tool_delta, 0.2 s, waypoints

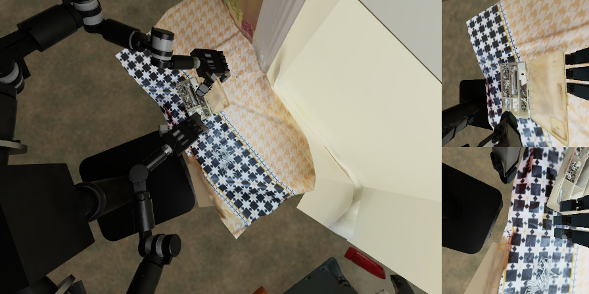R -195 1137 115, -27 95 -16, -96 -28 -6, 114, tips -112 -41 144, -159 -168 114, -137 -196 130, -109 -214 123. L -76 1052 319, -59 74 -32, 29 57 77, 114, tips -113 42 144, -162 175 127, -136 196 128, -108 213 118. Camera 1200, 0 100 4, 100 0 0

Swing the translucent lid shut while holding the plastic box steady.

R500500500500500500500t500500500i500500501m500500500r500500500 L508489496498499501500t500500500i500500500m500500500r500500500
